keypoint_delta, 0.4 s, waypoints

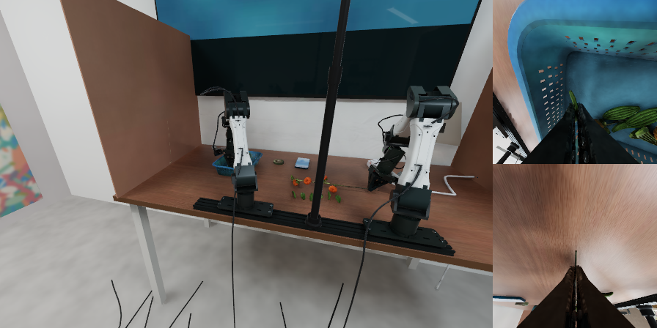R 553 438 778, -31 95 5, -16 0 -99, 1. L -82 414 967, -4 96 -28, 23 28 93, 7. Camera 459, 0 38 92, 100 0 0

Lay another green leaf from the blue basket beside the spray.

R500500500499500495501500504 L524422486510504534500514546
